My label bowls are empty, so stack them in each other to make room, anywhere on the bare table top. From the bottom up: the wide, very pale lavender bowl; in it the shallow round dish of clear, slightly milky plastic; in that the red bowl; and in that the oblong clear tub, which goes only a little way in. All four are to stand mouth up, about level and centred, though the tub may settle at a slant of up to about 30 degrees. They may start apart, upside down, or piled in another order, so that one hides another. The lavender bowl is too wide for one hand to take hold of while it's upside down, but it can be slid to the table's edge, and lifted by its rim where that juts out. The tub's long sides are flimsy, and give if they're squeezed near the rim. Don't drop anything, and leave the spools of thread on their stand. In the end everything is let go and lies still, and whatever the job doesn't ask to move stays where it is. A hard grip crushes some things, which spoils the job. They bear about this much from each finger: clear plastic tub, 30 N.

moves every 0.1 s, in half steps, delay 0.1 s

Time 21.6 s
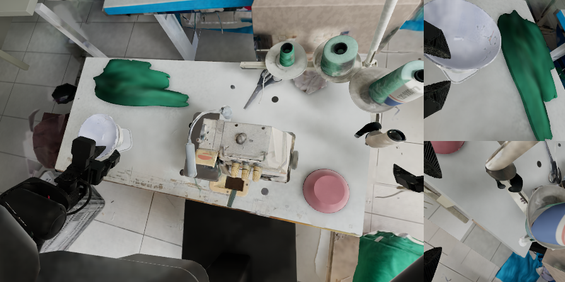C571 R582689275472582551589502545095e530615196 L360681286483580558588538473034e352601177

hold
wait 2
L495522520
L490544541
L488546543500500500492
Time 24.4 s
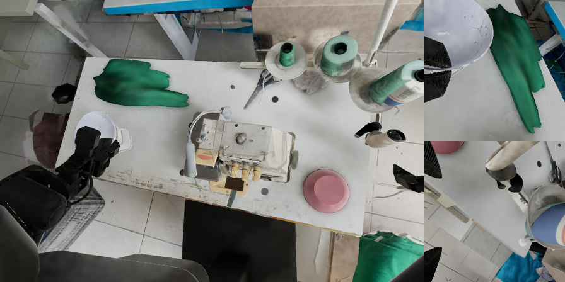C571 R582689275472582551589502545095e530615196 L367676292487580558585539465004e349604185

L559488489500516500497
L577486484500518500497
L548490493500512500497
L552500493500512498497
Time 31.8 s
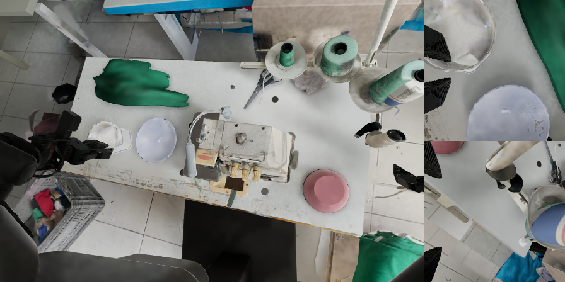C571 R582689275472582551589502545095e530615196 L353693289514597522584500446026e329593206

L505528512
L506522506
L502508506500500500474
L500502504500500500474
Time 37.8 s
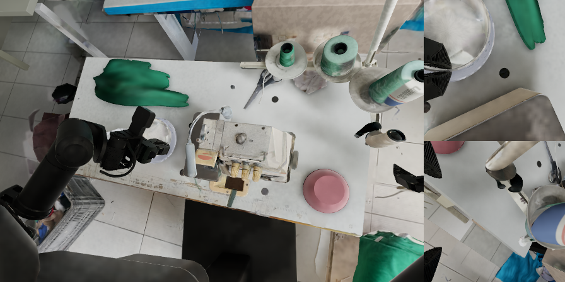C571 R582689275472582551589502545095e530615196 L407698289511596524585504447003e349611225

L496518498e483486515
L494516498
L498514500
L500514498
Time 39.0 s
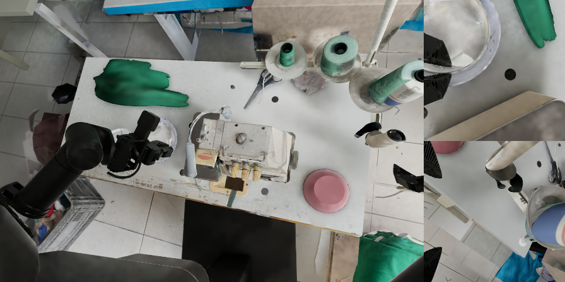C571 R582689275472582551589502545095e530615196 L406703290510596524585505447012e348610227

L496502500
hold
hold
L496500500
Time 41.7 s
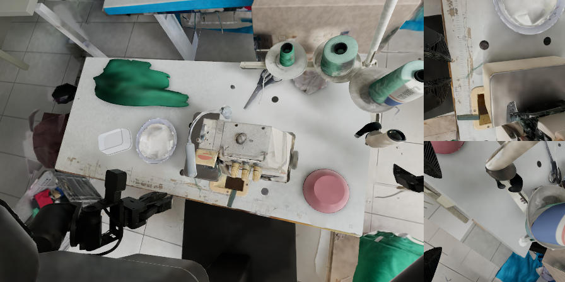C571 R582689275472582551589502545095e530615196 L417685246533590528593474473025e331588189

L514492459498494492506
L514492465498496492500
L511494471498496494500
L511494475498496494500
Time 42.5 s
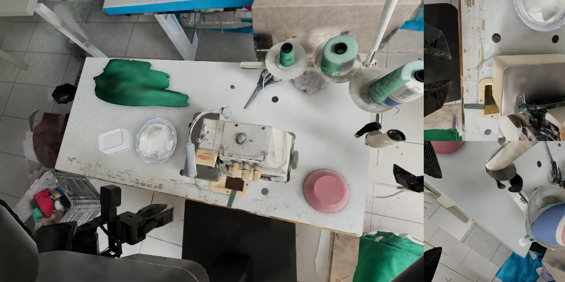C571 R582689275472582551589502545095e530615196 L419683237537588530592468479032e330582183

L507496484
L504498492
L504498496
L504498498
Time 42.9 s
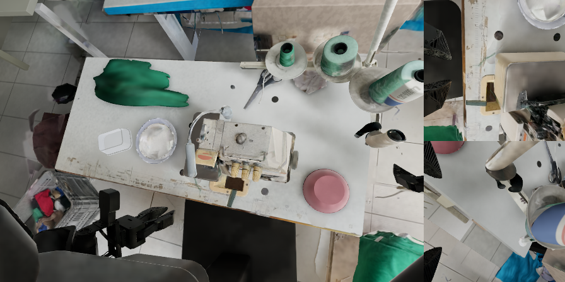C571 R582689275472582551589502545095e530615195 L420682235539587530592466479032e330580182

L504498498
L504498498
L504498498
L504498500
L504498500
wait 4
R502498498e502498494
R504494496502504496500e503492474
R505490488506508494500e505484448
R495490476504508494500e508474425
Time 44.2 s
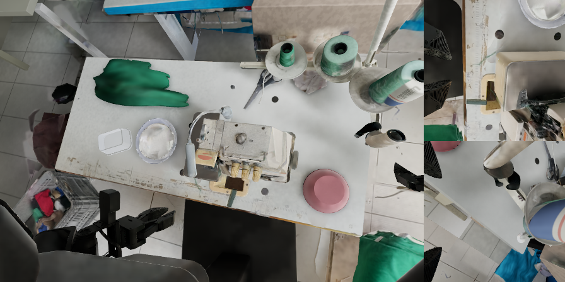C571 R582688276474580554590500543095e531614192 L420682235539587530592466479032e330580182

R480496461500510498500e511462411
R455502452498508502500e513448401
R430516436494510506500e513438397
R408526421487510513500e511428403
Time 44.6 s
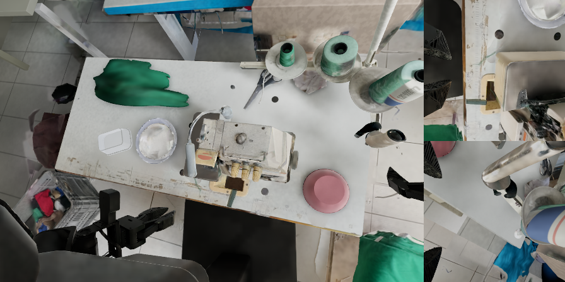C571 R575686270480578559594499533095e533605174 L420682235539587530592466479032e330580182

R391532406481510519500e511424413
R387532400479508519500e512424425
R392530398477508517500e509430439
R409522411479506515500e508444456
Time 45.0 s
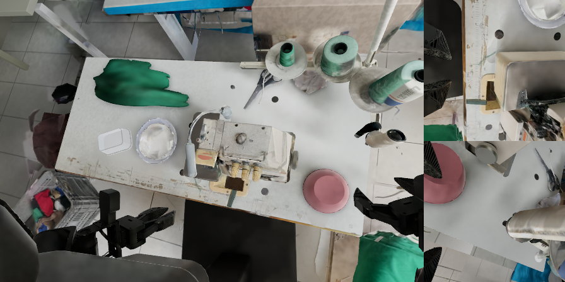C571 R557691256475581553596513525095e534593160 L420682235539587530592466479032e330580182

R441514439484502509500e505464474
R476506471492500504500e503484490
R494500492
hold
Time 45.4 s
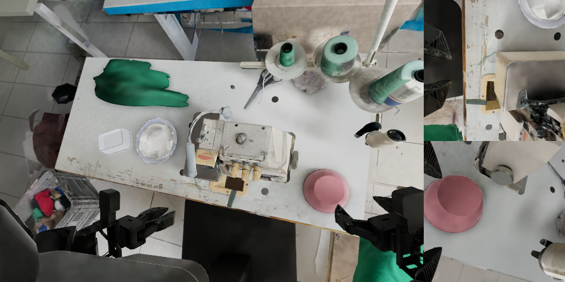C571 R547693246471584546595521521095e535587155 L420682235539587530592466479032e330580182

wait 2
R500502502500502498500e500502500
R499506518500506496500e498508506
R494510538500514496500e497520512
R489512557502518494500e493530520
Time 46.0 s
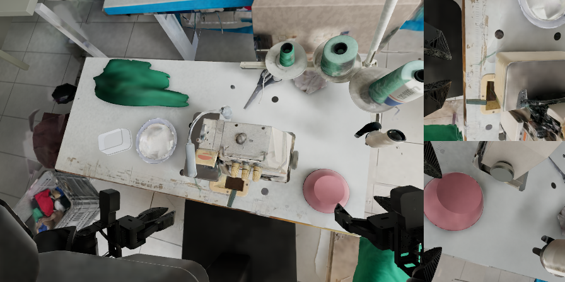C571 R548695248476585547597519516095e535588157 L420682235539587530592466479032e330580182

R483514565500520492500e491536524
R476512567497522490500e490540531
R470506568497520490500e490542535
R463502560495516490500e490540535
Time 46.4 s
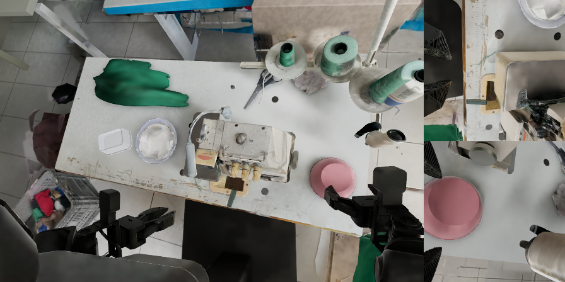C571 R545698259491588546599511499095e534595162 L420682235539587530592466479032e330580182

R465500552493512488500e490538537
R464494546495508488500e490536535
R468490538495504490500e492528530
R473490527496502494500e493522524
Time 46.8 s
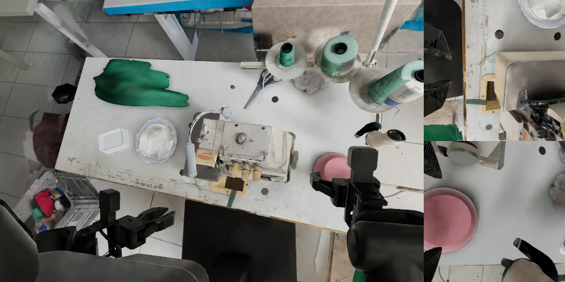C571 R540698266502591541600502492095e532601168 L420682235539587530592466479032e330580182

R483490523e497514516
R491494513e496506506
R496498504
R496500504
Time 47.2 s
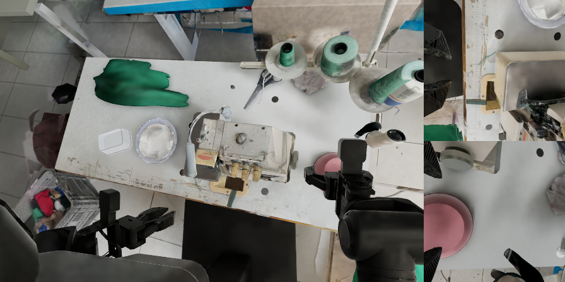C571 R538697268503591541600501492095e532603170 L420682235539587530592466479032e330580182

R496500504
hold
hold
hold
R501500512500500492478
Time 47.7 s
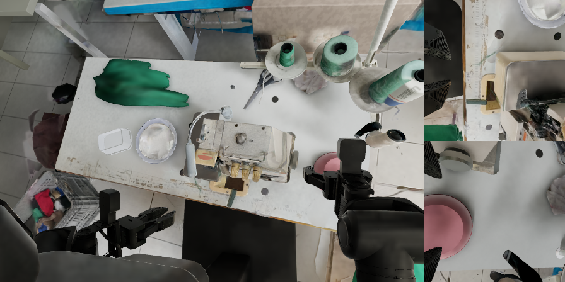C571 R537697268503591541600501492095e531604171 L420682235539587530592466479032e330580182

R499502524501502486478
R492500534503500486481
R491500526501500490491
R495502528501500490477
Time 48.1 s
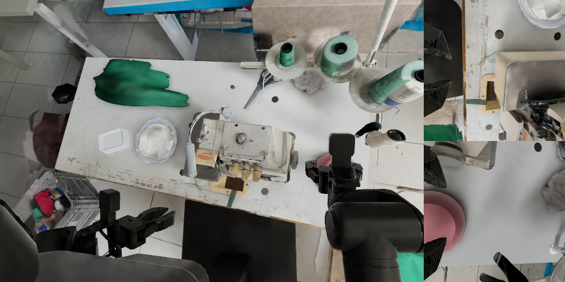C571 R538697272512590541599491491073e529607173 L420682235539587530592466479032e330580182

R498504530501502486478
R496504532501502486483
R491504528501500490493e501512522
R499512522502500492487e511506519
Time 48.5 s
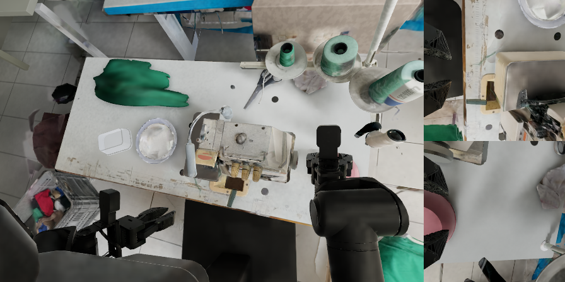C571 R537698278522588541598481489052e527610178 L420682235539587530592466479032e330580182

R507520518502500494488
R509524518502500494491
R509522518502500492500
R507516514
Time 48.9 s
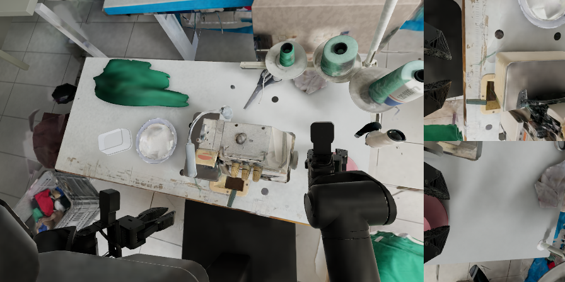C571 R539702282526587542597476489041e527612182 L420682235539587530592466479032e330580182

R507518510
R510522507
R512528505e517500515
R512528505e519500517
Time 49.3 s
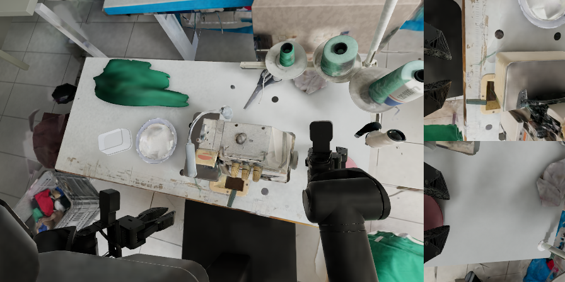C571 R540707283526587543596476489041e528612184 L420682235539587530592466479032e330580182

R512522503
R514516493
R515514485
R519516475
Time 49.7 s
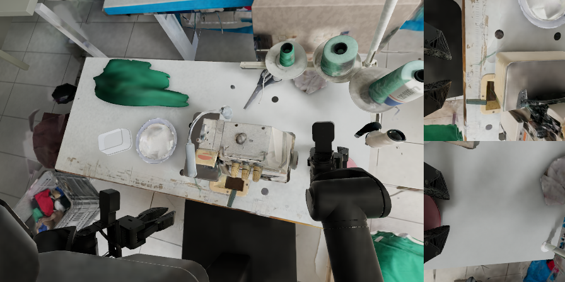C571 R542710283526586543597476489041e530612185 L420682235539587530592466479032e330580182

R517514475
R514512465494504500500
R510510457496508504500
R508508454496510506500
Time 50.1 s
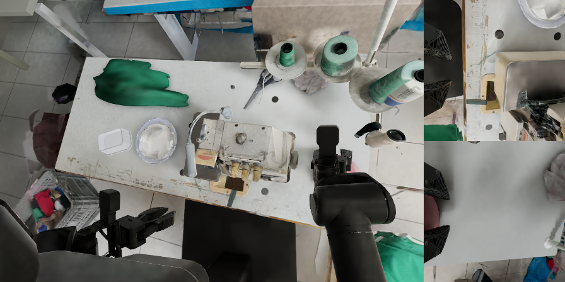C571 R544710280526586543596477487041e530611182 L420682235539587530592466479032e330580182

R503508452496510506500
R500506464498508504500
R500504464498506504500
R500502464498506506500e507484478
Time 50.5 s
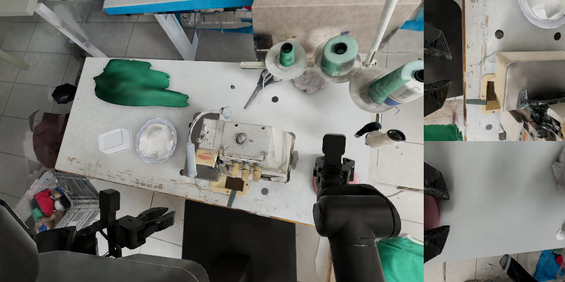C571 R545711274526587541596480482041e529609178 L420682235539587530592466479032e330580182

R500502462498508506500e509482474
R504502462498506506500
R504502466498504504500
R502502466500504504500
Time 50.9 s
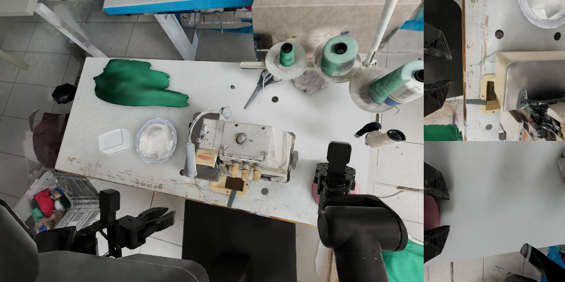C571 R544711268524588540596484478041e530606173 L420682235539587530592466479032e330580182

R498500464500504506500
R496502458498504506500
R496500462500504506500
R496500464500504506500
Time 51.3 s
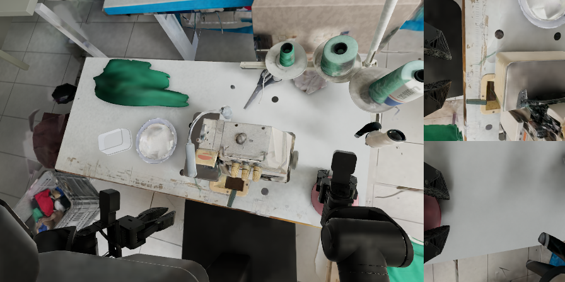C571 R544710263521589541596488475041e529604169 L420682235539587530592466479032e330580182

R496502460498502506500
R494502462500500506500e511476475
R494502464e513474477
R496502464498500504500
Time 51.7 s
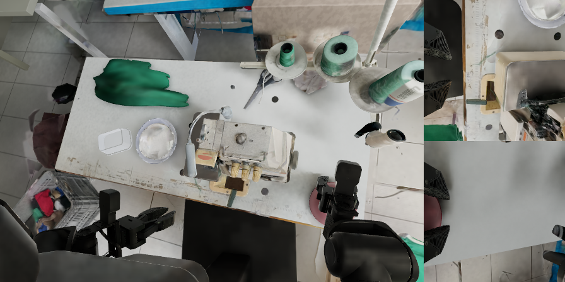C571 R543710258519589542596492474041e530600165 L420682235539587530592466479032e330580182

R494502466
R496502470498500504500
R497502474
R499502478500502504500
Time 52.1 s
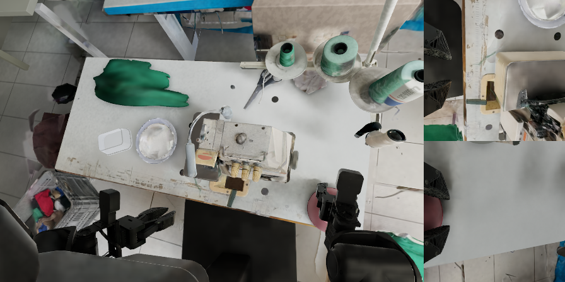C571 R542710253516589541596494474041e530597162 L420682235539587530592466479032e330580182

R497502480
R499502478
R497502478
R497502480498500502500e510486491
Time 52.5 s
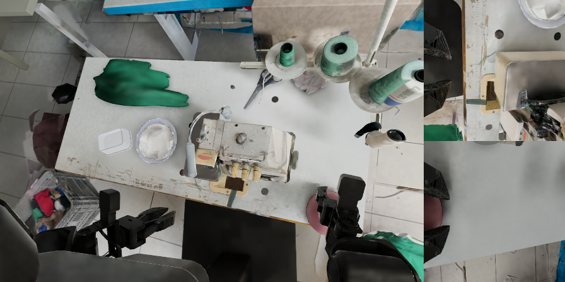C571 R541710251516589542596496474041e530596160 L420682235539587530592466479032e330580182

R497500484e512486493
R499502484500500502500
R499502484
R497502482498500502500
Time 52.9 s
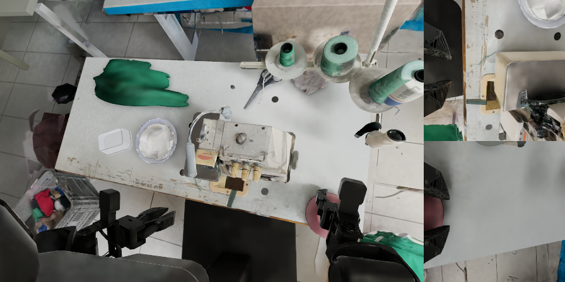C571 R541709249514589543596497473041e531594159 L420682235539587530592466479032e330580182

R497502482
R499502482498500504500
R499502484
R501502484
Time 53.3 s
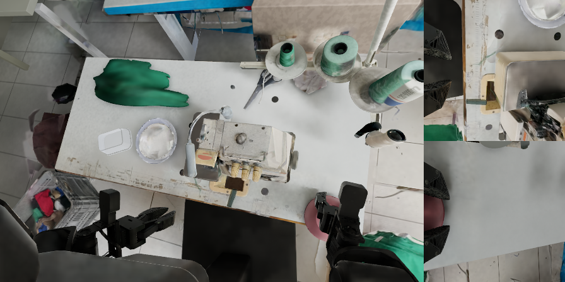C571 R540709247513590543596499473041e531592158 L420682235539587530592466479032e330580182

R501502484
R499502484500500502500
R499502486
R501502490
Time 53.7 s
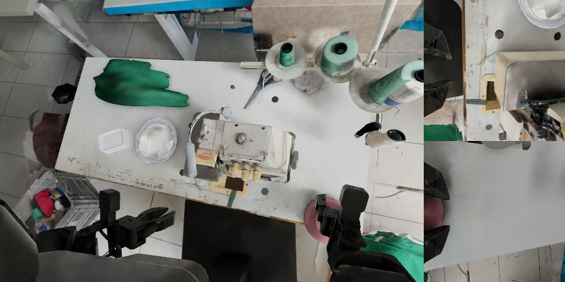C571 R539709245512589543596500474041e531591157 L420682235539587530592466479032e330580182

R504502492
R504502492
R502502492
R502502492
R502502494
R502502496
R502502496
R502502496
R502502496
R502454502500498498500
R502406508
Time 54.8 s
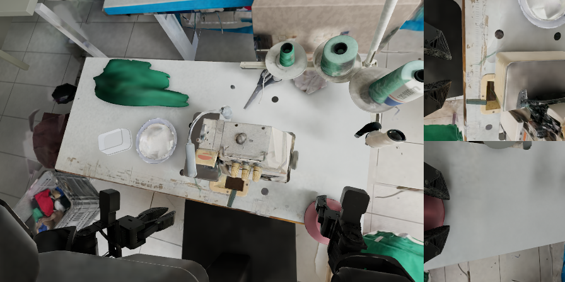C571 R540707243512590541596499473041e532589155 L420682235539587530592466479032e330580182

R498410508505486486500
R497444490509474474500
R482478471507472476500
R480488469505472478500
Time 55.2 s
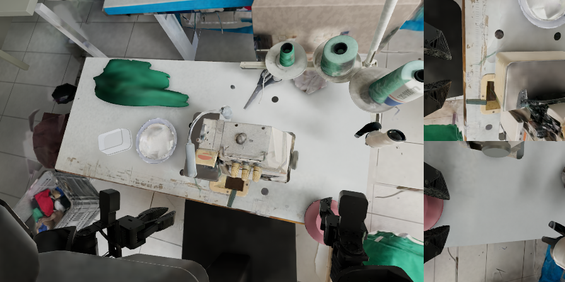C571 R541694242520586548598485486041e534580150 L420682235539587530592466479032e330580182

R483494481503482486500
R485496481503482486500
R487492483507478480500
R485496483503482486500
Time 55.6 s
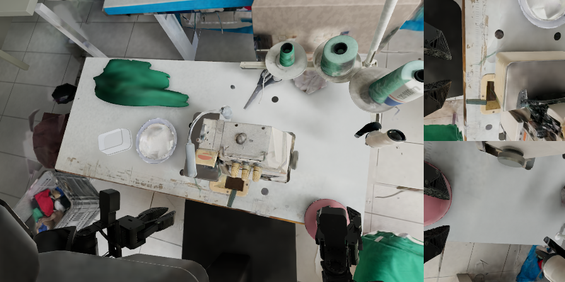C571 R539693238524581554596471500041e536575149 L420682235539587530592466479032e330580182

R485498481503482486500
R489492485507476478500
R485498481503482486500
R485496483503482486500
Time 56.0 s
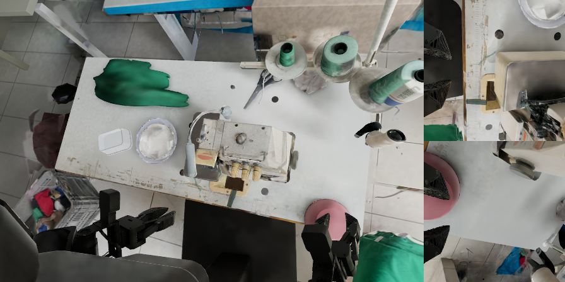C571 R538693233527577558591460511041e537572148 L420682235539587530592466479032e330580182

R489490485507478478500
R485496483503484486500
R485498483503482488500
R487492485507476480500
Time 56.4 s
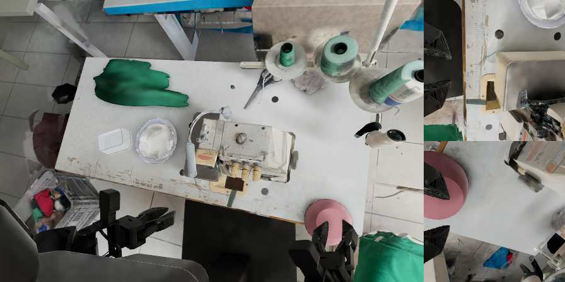C571 R537691230529570565582447521041e538571148 L420682235539587530592466479032e330580182

R487498483503482486500
R485496485503482486509
R487490487507478480509
R487498485505484486507
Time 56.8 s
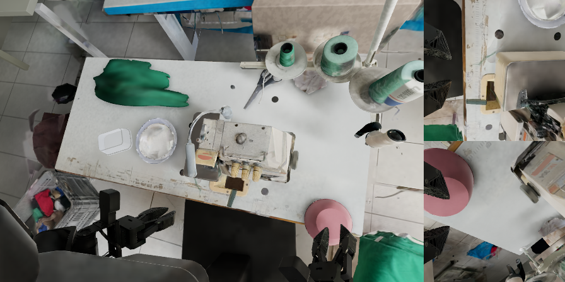C571 R536690226529565570571436529044e539570148 L420682235539587530592466479032e330580182

R487498485505482486516
R487492487507476480514
R487496489503482486511
R489502489505482484519
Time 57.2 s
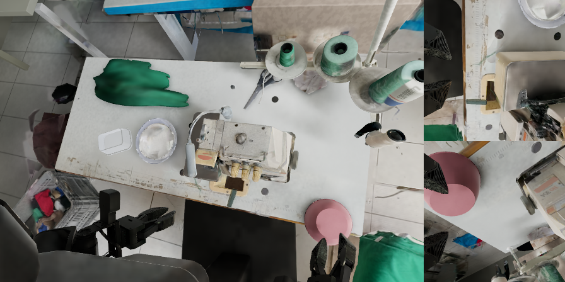C571 R534689221527559576557426537061e539571149 L420682235539587530592466479032e330580182

R487500489511476475516
R487516483509480476521
R489524491509486479513
R490524499509488481508
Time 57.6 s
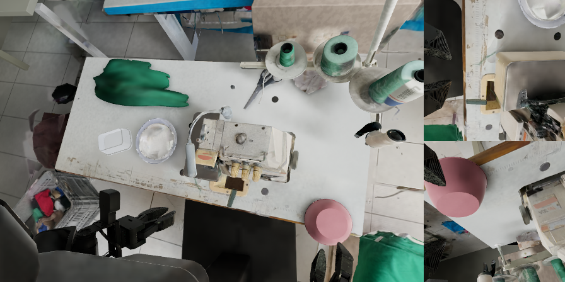C571 R533690217526551582539417539080e537575150 L420682235539587530592466479032e330580182

R492526502509490485505
R492526504509492487500
R492526508509494489500
R492524508510496491500
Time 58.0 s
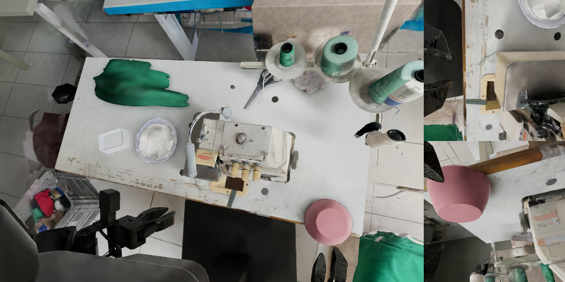C571 R532696215526542587525410536087e532584152 L420682235539587530592466479032e330580182

R492522508508496492500
R492520508506496494500
R493510510
R495508510506498498500
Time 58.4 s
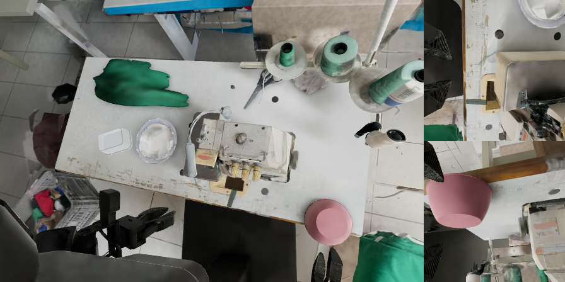C571 R532699215526538589520408534087e529589154 L420682235539587530592466479032e330580182

R495510510506498496500
R495516510504498496500
R493512510506498496500
R494510508506498498500
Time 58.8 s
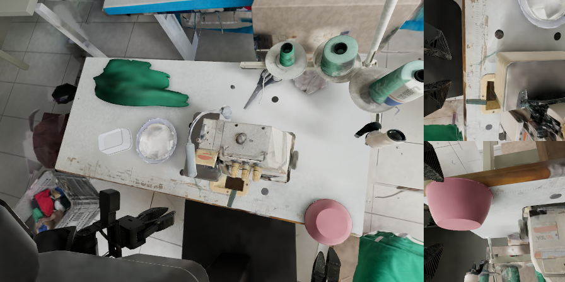C571 R532701215526535590516407532087e527593156 L420682235539587530592466479032e330580182

R493510510504498498500
R495510510
R495510510504498498500
R495508510506498498500
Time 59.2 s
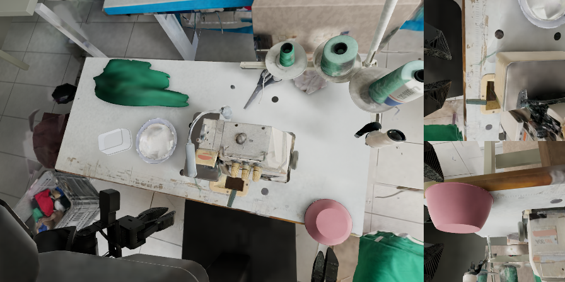C571 R532703214526533591513406531087e524596158 L420682235539587530592466479032e330580182

R493508510
R493510510504498498500
R495510510
R495510510504498498500
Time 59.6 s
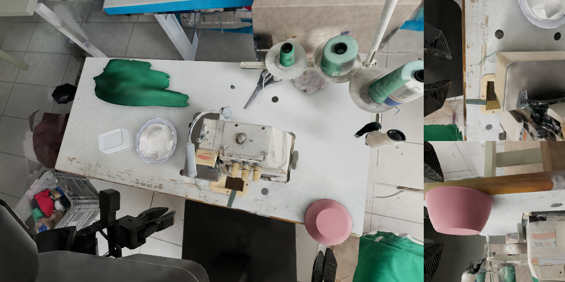C571 R532706214526531592509405529087e522600161 L420682235539587530592466479032e330580182

R495508510506498498500
R495510510
R495506512504500500500
R495502512
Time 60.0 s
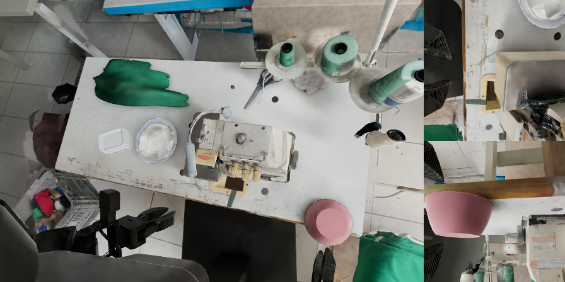C571 R532707214526528592507404527087e520603163 L420682235539587530592466479032e330580182

R495500510
R495500510
R495500510
R495500510
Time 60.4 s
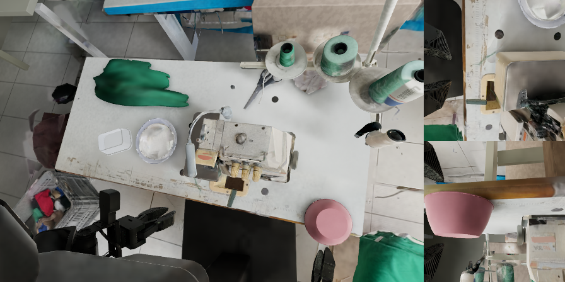C571 R532707214527528592507404527087e520603164 L420682235539587530592466479032e330580182

R496500506
R498500504
hold
hold
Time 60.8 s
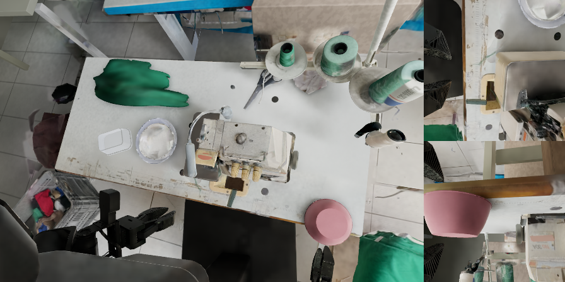C571 R531707215526527593508404526087e520604164 L420682235539587530592466479032e330580182

hold
R505504510
R507510520
R511514525
R513514525
R511508525
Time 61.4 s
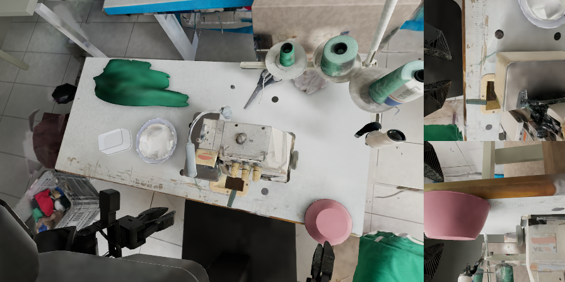C571 R533709219526527593508404526087e520605166 L420682235539587530592466479032e330580182

R511502527
R514498529
R513486525
R513476521
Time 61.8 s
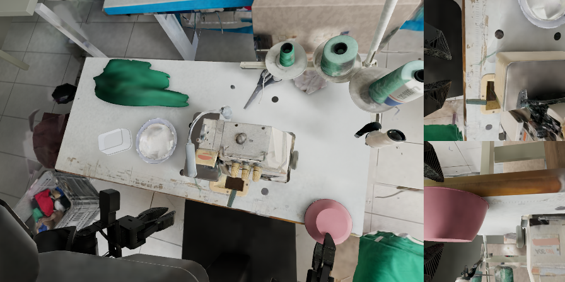C571 R534710224526527593508404526087e521605167 L420682235539587530592466479032e330580182

R508456502506500498489
R505440488512500495489
R503436484518500493470
R503436488524500491475
